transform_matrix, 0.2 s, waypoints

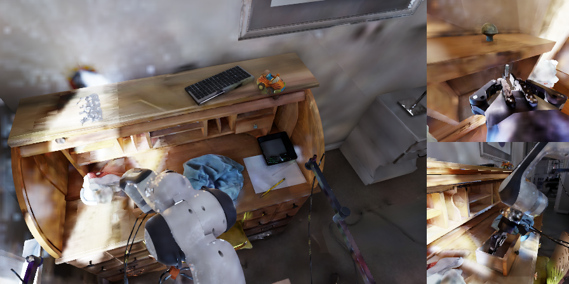R 634 207 237, 33 43 -84, 1 89 46, 17. Camera 67 37 1334, 57 -17 -80, -27 -96 1
matrix: -0.944 0.008 0.330 0.634 0.157 0.889 0.429 0.207 -0.290 0.457 -0.841 0.237; gripper: 0.017

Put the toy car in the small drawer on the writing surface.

matrix: -0.949 0.017 0.314 0.619 0.160 0.885 0.436 0.181 -0.270 0.464 -0.843 0.295
